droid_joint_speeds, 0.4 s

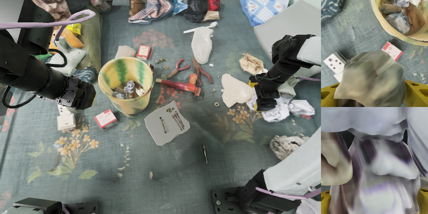R joints -21 113 76 -53 4 75, 325 -398 29, -2 -5 -100, -99 12 2, 74. L joints -12 78 69 -63 3 9, 281 193 180, 30 -11 -95, -37 -93 -1, 58. Camera 48 18 552, 45 -9 -89, -9 -99 6

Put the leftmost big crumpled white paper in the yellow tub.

[0.01, -0.11, 0.35, -0.47, 0.00, 0.01, 0.47, -0.05, 0.20, 0.16, 0.01, 0.19, 0.43, 0.66]
